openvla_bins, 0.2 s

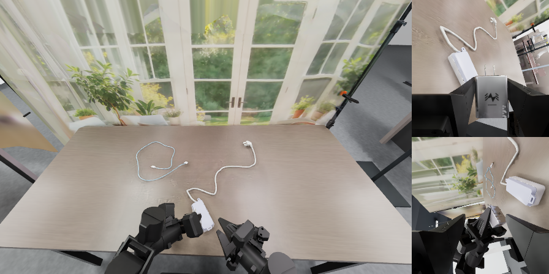R 45 281 503, -67 -42 61, -4 84 53, 64. L -40 278 558, 63 -5 77, 68 -44 -58, 39. Camera 693, 1 -72 -70

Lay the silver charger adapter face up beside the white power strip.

126 128 131 136 138 117 189 121 130 131 135 120 156 76
